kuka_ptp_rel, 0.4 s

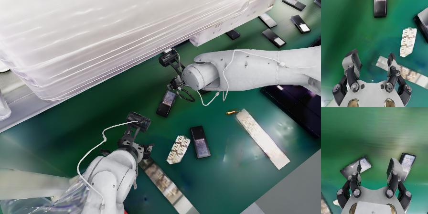R joints 5 -72 -34 -59 34 31 26, 614 -157 59, 48 1 -88, 7 -100 2, 79. L joints 56 -58 -51 -98 50 -18 -60, 464 105 95, 38 -45 -81, -82 -57 -6, 77. Camera 294 127 753, 34 -22 -92, -53 -85 0

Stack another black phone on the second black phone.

R: PTP_REL {A1 0.15, A2 3.91, A3 2.42, A4 3.38, A5 -1.21, A6 -0.82, A7 11.36}
R: GRIP(77.5)
L: PTP_REL {A1 -4.95, A2 -8.57, A3 3.74, A4 8.49, A5 4.93, A6 1.21, A7 1.77}
L: GRIP(78.2)
